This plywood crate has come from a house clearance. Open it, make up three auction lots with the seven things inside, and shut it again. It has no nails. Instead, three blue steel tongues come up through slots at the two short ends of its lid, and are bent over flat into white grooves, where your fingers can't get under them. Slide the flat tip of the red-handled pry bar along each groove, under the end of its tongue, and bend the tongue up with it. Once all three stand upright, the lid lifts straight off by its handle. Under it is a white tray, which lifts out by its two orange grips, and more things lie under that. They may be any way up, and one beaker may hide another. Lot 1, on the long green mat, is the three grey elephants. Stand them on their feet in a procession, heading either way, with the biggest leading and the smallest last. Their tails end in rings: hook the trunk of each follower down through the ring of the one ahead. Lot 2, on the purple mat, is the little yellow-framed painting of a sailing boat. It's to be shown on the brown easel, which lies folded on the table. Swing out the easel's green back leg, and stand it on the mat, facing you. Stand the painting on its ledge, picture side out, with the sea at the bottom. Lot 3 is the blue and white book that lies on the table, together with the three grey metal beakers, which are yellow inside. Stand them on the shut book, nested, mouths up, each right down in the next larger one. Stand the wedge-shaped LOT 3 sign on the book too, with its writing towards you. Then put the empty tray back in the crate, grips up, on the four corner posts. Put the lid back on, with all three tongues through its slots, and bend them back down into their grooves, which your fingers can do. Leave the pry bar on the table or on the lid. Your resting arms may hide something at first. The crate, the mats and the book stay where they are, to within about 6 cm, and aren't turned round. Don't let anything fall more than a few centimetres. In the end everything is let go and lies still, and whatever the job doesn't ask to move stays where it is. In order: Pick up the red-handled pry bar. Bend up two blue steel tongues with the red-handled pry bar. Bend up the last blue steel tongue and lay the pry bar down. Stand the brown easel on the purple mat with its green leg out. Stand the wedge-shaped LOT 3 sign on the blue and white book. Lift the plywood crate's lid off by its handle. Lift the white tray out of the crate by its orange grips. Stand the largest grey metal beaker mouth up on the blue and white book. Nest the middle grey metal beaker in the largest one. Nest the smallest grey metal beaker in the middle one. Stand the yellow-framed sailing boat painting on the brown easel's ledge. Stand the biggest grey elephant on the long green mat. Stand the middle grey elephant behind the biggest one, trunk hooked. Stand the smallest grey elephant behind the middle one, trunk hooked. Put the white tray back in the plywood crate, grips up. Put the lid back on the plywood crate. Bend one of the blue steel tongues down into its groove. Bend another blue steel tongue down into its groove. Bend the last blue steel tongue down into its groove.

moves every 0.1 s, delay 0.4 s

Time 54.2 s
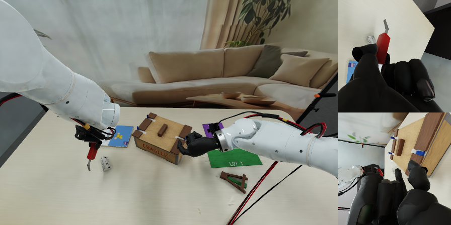C544 R518633349460569560590519539029e604564278 L423632340507596472408517534021e446513295

L476510495495502505490
L470512494493503507490e504520507
L466515492493503508490
L476510496496502506490
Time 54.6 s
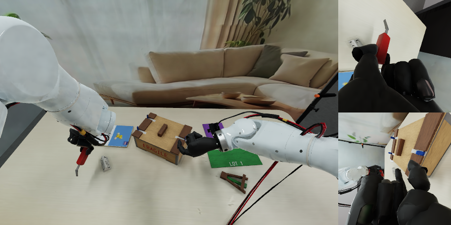C544 R518633349460569560590519539029e604564278 L412638337497593462408512537021e446520298

L476510495495502506490
L471512494493503507490
L466515491493503508490
L476510495496503505490
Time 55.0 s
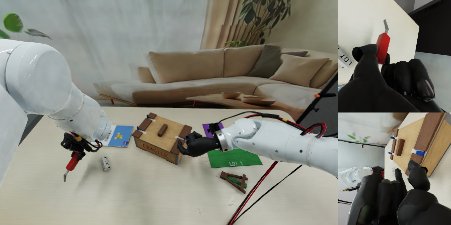C544 R518633349460569560590519539029e604564278 L401643334488588454408508539021e447528301

L476510495495502505490
L470512494493503507490
L466515491493503508490
L476510495495502506490
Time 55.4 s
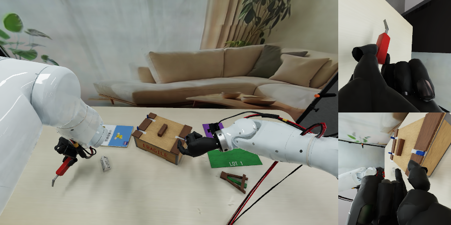C544 R518633349460569560590519539029e604564278 L392648331479582447409504542021e447535302

L483512498497502504490
L485515500498502503490
L485516497497502503490
L488512499498502503490
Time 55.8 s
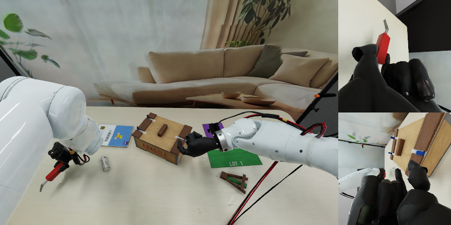C544 R518633349460569560590519539030e604564278 L381654327470574440411500545021e445546303

L491508501
L494507502
L496506502
L497507502
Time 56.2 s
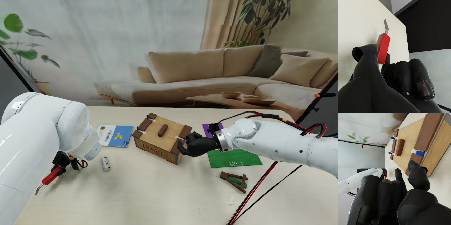C544 R518633349460569560590519539030e604564278 L377660326465570438412499547021e444554303

L497506502
L498506502
L498506503
L498504503
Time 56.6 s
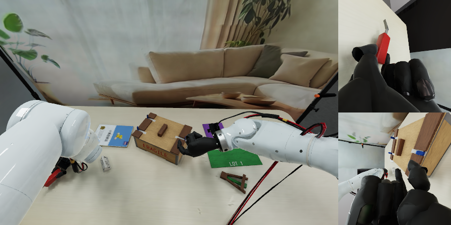C544 R518633349460569560590519539030e604564278 L376663325465570438412498548021e443558302

L498501502
L498499502
L498499502
L497499502
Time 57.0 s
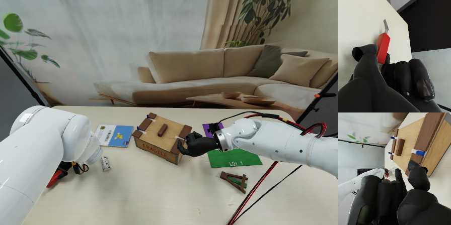C544 R518633349460569560590519539030e604564278 L376666326465570438412498548021e442560302

L497499502
L498499502
hold
hold
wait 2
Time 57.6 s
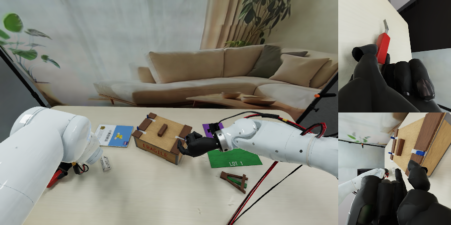C544 R518633349460569560590519539030e604564278 L375666326465570438412498548021e442561302

hold
L500500500499500500524
L500500500499500500524
L500500500500500500513
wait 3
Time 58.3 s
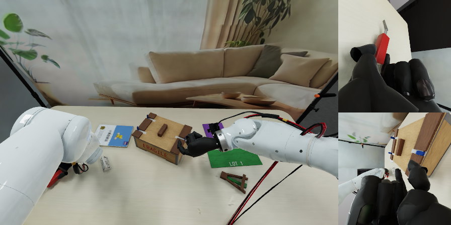C544 R518633349460569560590519539030e604564278 L375666326464570438412498548036e442561302

hold
R513504493496504499500 L505492506
R526507486491509498500 L509484514
R526507487491509498500 L508484516
R524506487491509499500 L505481513
R527507485490510499500 L505476511
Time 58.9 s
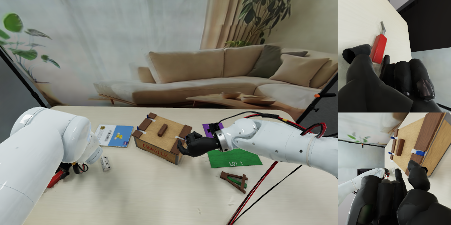C544 R519634348461570559591519537030e606563277 L375665326465570437412498547037e443560302

R525508487491508498500 L504478510
R525508486491509498500 L501489504
R528507485490511498500 L500498500
R525507487491509498500
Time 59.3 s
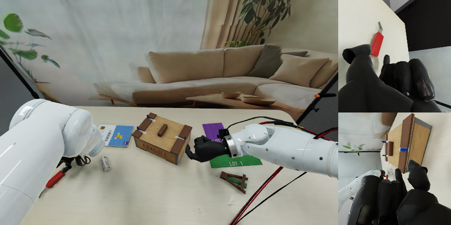C544 R531637342471579554595521521030e612561270 L379657332465570438412498548037e445555302

R524507487491508499500
R528508485490510499500
R526508487491509498500
R525507486491509498500
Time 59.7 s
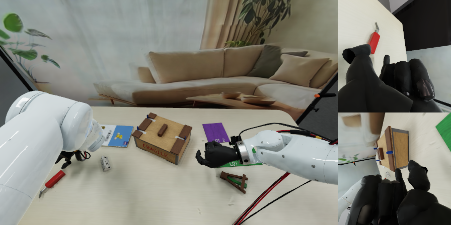C544 R540640337479586546598520507030e617559263 L379654333465570438412498548037e446552303

R528507485490510498500
R525507487491508498500
R524507488491509498500
R528507486490511498500
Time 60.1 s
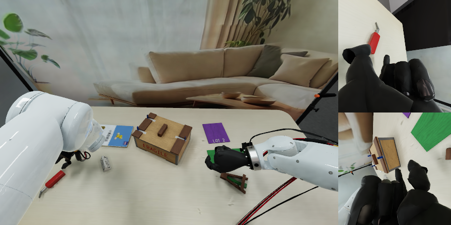C544 R551643331486593535598518491030e620557256 L379654333464570438412498548037e446552303

R525507488492509498500
R524507487492508499500
R525507486491509499500
R526508487491509498500
